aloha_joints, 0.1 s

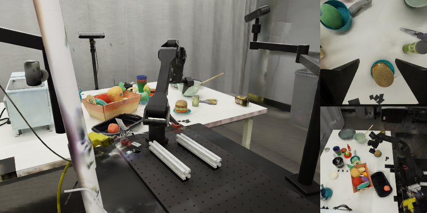R joints -42 140 121 -53 -8 -22, 418 -351 99, 31 -10 -95, -33 -94 -1, 86. Camera -684 375 477, 82 -47 -33, -50 -87 -1
[-0.739, 2.451, 2.115, -0.931, -0.134, -0.383, 1.00]

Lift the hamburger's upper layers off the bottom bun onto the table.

[-0.794, 2.431, 2.090, -1.026, -0.121, -0.560, 1.00]
